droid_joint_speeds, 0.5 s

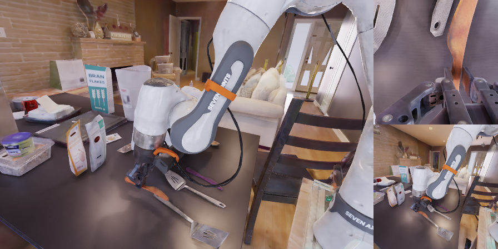R joints 2 25 17 -129 -32 164 34, 541 217 58, 20 5 -98, -22 97 0, 20. Camera 159 507 480, 54 -74 -41, -79 -60 5

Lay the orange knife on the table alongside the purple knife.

[-0.50, -0.30, 0.03, -0.54, 0.18, 0.28, -0.39, 1.00]
